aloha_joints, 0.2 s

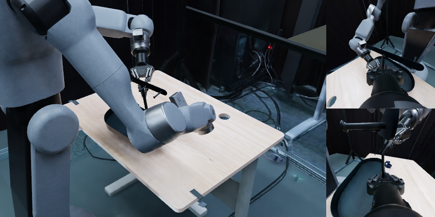R joints -42 60 -20 62 12 23 -59, 413 -11 77, -1 91 -42, 99 8 15, 15. L joints 18 -61 36 -65 -18 -18 83, 393 -14 179, -47 -64 -61, -75 65 -11, 12. Camera -279 -893 816, 56 64 -53, 75 -66 0
[0.308, -1.061, 0.631, -1.137, -0.308, -0.309, 1.455, 0.11, -0.733, 1.048, -0.352, 1.090, 0.214, 0.405, -1.021, 0.15]

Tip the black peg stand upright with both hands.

[0.317, -1.083, 0.643, -1.040, -0.356, -0.332, 1.487, 0.00, -0.709, 1.091, -0.371, 1.023, 0.238, 0.383, -1.072, 0.00]
